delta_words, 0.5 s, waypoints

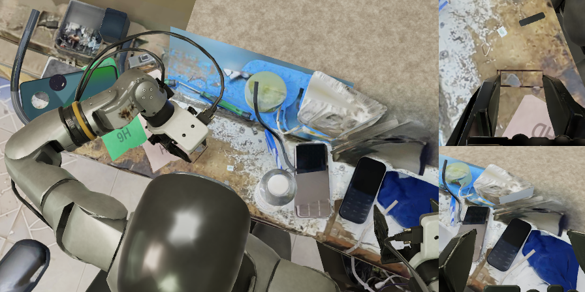R 277 815 59, -11 57 81, 99 2 12, 82. L -44 943 172, 48 77 -41, -63 -2 -77, 35. Camera 983, 0 98 19, 100 0 0

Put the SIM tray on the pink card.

R right 0 L left 69 down 18 away 45 tipnear 1 cw 4 tipright 1 close 35
